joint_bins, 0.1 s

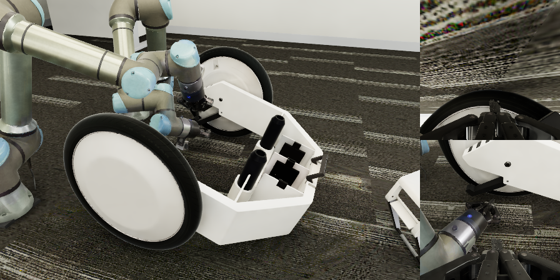R joints 108 -75 94 -115 -57 -255, 486 69 234, -9 55 -83, 99 10 -4, 0. L joints 32 -66 117 -93 -45 -148, 456 261 52, 31 83 -46, -94 35 0, 0. Camera 888 -900 707, -30 82 -49, 94 35 0

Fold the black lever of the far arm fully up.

127 121 124 139 115 134 1 126 124 131 134 128 122 0
